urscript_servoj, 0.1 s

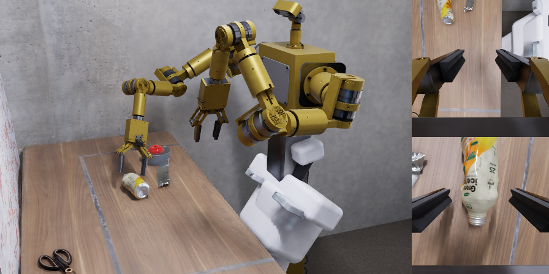R joints -29 78 62 -48 45 79 -78, 621 -62 54, 25 43 -87, 92 19 35, 90. L joints -10 60 -46 -80 -99 121 15, 430 287 315, 1 -37 -93, -100 0 -1, 53. Camera 933 1681 856, -32 -88 -34, -94 34 0
servoj([-0.5061, 1.3664, 1.0884, -0.8372, 0.7895, 1.3703, -1.3645]) # right
rq_move(2) # right
servoj([-0.1689, 1.0468, -0.7969, -1.4043, -1.7273, 2.1145, 0.2634]) # left
rq_move(107) # left

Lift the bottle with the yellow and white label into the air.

servoj([-0.5080, 1.3895, 1.0911, -0.7881, 0.7755, 1.3360, -1.3827]) # right
rq_move(0) # right
servoj([-0.1691, 1.0439, -0.7973, -1.3958, -1.7258, 2.1172, 0.2746]) # left
rq_move(104) # left
